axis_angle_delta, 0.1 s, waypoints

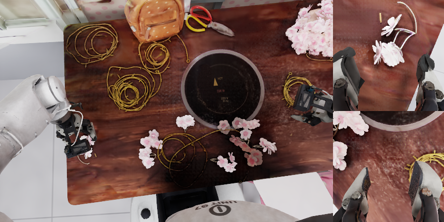R 311 -366 132, 25 42 -87, 86 -51 0, 56. L 331 345 51, -47 -10 -88, -23 97 0, 78. Camera 227 73 930, 18 -3 -98, -16 -99 0

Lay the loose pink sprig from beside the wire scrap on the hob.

right position: 0.0 0.0 0.0; rotation: -0.60 -0.58 -0.55 0.1
left position: 0.0 -0.1 -1.1; rotation: -0.04 0.45 -0.89 0.3; gripper: 7.8
